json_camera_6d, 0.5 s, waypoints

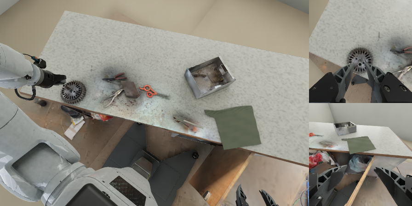R 386 351 572, 17 -59 79, 98 17 -9, 79. L -455 -94 693, -4 3 100, 99 -16 4, 29. Camera 757, -1 -29 -96
{"right": {"position": [0.386, 0.351, 0.572], "rotation": [0.078, -0.791, -0.607, 0.982, 0.165, -0.088], "gripper": 0.079}, "left": {"position": [-0.455, -0.094, 0.693], "rotation": [-0.163, -0.986, 0.025, 0.986, -0.162, 0.042], "gripper": 0.029}}

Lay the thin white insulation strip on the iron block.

{"right": {"position": [0.386, 0.351, 0.572], "rotation": [0.078, -0.791, -0.607, 0.982, 0.165, -0.088], "gripper": 0.079}, "left": {"position": [-0.350, -0.166, 0.710], "rotation": [0.333, -0.941, 0.064, 0.942, 0.334, 0.008], "gripper": 0.030}}
